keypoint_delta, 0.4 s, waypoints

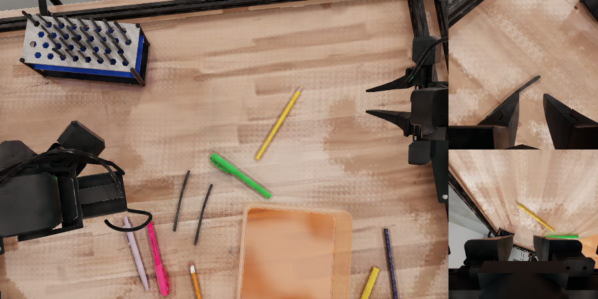R 245 582 147, -77 61 16, 8 34 -94, 30. L -287 626 46, -32 87 37, 64 -8 76, 21. Camera 699, 0 99 12, 100 0 0

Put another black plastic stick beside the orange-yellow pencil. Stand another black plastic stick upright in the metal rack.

R500499501501502496499499504 L470552392559456563522450606
